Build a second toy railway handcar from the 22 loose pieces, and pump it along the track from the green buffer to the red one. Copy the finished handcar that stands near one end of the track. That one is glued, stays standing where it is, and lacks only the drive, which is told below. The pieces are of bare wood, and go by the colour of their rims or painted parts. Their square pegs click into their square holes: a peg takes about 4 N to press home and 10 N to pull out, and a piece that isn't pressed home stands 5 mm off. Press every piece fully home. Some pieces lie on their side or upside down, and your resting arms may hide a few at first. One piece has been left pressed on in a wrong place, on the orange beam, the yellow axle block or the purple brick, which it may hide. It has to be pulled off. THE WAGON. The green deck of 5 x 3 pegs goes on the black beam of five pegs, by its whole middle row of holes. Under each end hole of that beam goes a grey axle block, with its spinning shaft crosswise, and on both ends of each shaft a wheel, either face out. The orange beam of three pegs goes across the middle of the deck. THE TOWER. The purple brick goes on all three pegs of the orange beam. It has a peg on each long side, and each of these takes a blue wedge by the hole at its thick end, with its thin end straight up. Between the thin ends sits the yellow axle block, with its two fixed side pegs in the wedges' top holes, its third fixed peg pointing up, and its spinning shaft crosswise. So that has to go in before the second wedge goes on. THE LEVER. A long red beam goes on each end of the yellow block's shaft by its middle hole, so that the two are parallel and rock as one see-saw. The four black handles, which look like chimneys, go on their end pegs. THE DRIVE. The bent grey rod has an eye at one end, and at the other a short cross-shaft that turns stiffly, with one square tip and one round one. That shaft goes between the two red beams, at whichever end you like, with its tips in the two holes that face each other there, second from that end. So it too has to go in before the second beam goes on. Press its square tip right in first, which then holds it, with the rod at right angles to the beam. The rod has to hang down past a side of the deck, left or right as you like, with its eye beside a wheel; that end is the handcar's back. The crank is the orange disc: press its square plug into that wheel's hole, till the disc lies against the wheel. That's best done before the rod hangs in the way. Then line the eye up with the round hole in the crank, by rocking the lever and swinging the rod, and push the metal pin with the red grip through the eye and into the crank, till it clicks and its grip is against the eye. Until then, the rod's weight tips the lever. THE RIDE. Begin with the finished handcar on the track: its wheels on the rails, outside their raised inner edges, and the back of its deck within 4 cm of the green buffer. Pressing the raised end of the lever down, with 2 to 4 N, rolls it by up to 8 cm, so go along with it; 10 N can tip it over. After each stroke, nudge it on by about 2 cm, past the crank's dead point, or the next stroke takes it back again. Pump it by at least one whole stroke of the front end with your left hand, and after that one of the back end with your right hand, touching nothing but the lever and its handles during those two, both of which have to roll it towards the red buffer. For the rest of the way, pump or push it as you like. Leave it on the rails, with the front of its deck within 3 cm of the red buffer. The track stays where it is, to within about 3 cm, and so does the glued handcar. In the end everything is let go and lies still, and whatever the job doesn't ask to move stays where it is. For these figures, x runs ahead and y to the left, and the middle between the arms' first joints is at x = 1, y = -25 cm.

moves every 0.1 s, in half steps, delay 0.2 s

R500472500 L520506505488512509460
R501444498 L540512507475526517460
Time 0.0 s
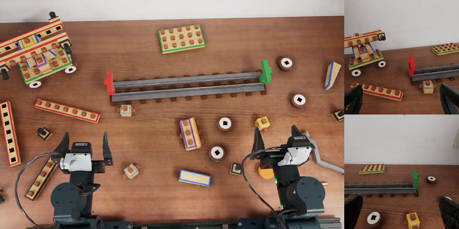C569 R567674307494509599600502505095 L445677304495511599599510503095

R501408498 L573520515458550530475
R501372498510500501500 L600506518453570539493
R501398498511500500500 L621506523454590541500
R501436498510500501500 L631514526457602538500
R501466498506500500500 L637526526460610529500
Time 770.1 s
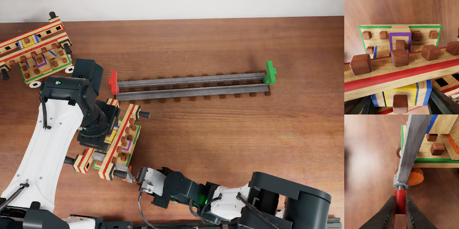C569 R477709277418550527529497596014 L459680304515599496525500597064

R503534497496498494490 L492512497496512505490
R505532493496498494490 L492512497496512505490
R505532493496498492490 L492512497496512505490
R505532493494498492490 L492512497496512505490
R505532493494498492490 L492512497496512505490
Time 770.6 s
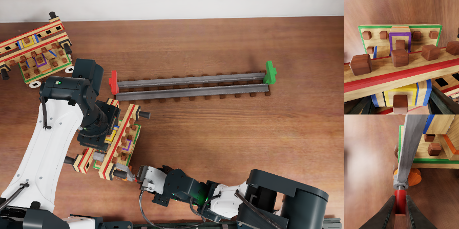C569 R477709278417549527529497596014 L459680304515599496525500597064

R503532492496498492490 L492512497496512505490
R503530492496498492490 L492512499496512505490
R505526493496498492490 L492512499496512505490
R502516494497498497490 L492510499498512506490
R500510494 L492512499498512506490
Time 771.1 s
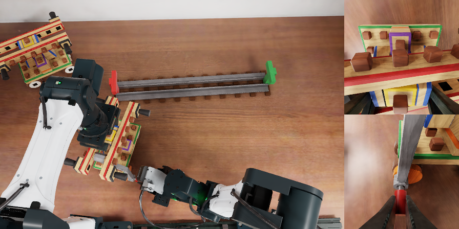C569 R477712278418551526529497596014 L459680304515599496525500597064

R499506496 L491512497496512505490
L491512497496512505490
L492512497496512505490
L492512497496512505490
L491512497496512505490
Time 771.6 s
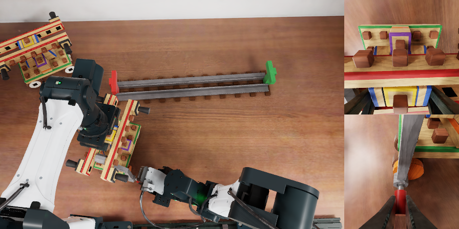C569 R477713278419552526529497596014 L459680304515599496525500597064

L492512497496512505490
R494498498 L492512497496512505490
R490496499500498500490 L492512497496512505490
R487494500 L492512499496512505490
R483492500499496502490 L492512499496512505490
R481488500 L492512499498512506490
R480486502501496504490 L492512499498512506490
R478484503502498505490 L491512497496512505490
R475482504502498507490 L491512497496512505490
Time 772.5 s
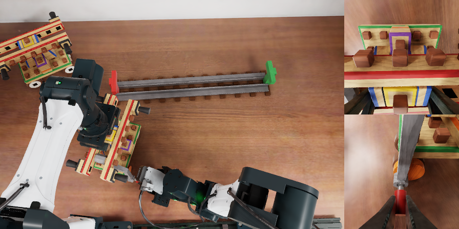C569 R477713278419553525528498596014 L459680304515599496525500597064

R471482505502498507490 L491512497496512505490
R469480504502498507490 L491512497496512505490
R462468506504496512490 L492512497496512505490
R452456509505496515490 L492512497496510505490
R452454509505496517490 L492512497496510505490
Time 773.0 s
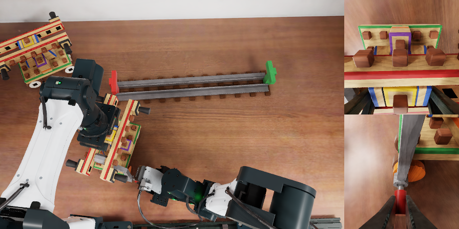C569 R476714278419553525528498596014 L459680304514599496526500596064

R454452510507498517490 L492512497496508505490
R459454509507498515490 L492512497497506503490
R458454511507498515490 L494510498497506503490
R460454511507498515490 L494510498497506503490
R460454511507498515490 L494512498497504503490
R460454511507498515490 L494512498497504503490
R460454511507498515490 L495512496495504502490
R461454510507498515490 L495510496495504502490
R461454510507498515490 L494510498497504503490
R460454511507498515490 L494512498497504503490
R460454511507498515490 L494512498497504503490
R468464508506498513490 L495510496495504502490
R475470506505500510490 L495510496495504502490
R482476504504500508490 L494510498497504503490
R484480503504500508490 L494512498497504503490
R489484502502500505490 L494510498495504502490
R491488501 L495510496495504502490
R494490500503500503490 L494510498497504503490
R497494501 L494512498497504503490
R500498500502500501490 L494512498495504502490
L495510496495504502490
R501496498 L495510496497504503490
